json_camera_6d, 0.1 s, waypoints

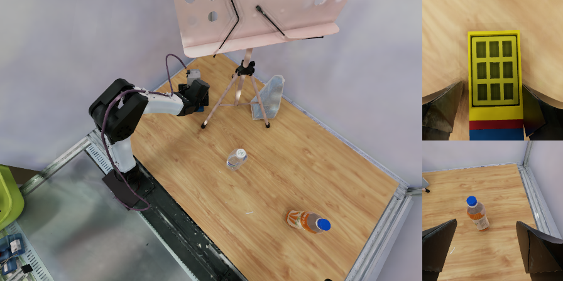R 259 317 321, 74 -54 39, 65 73 -21, 85. L -79 -211 851, -3 -55 84, 100 -3 1, 78. Camera 750, 0 -33 -94
{"right": {"position": [0.259, 0.317, 0.321], "rotation": [0.175, -0.411, -0.895, 0.648, 0.732, -0.209], "gripper": 0.085}, "left": {"position": [-0.079, -0.211, 0.851], "rotation": [-0.022, -0.836, -0.548, 0.999, -0.035, 0.013], "gripper": 0.078}}

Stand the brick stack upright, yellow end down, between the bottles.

{"right": {"position": [0.257, 0.315, 0.311], "rotation": [0.163, -0.405, -0.900, 0.651, 0.729, -0.210], "gripper": 0.086}, "left": {"position": [-0.079, -0.212, 0.847], "rotation": [-0.003, -0.847, -0.531, 1.000, -0.016, 0.019], "gripper": 0.079}}
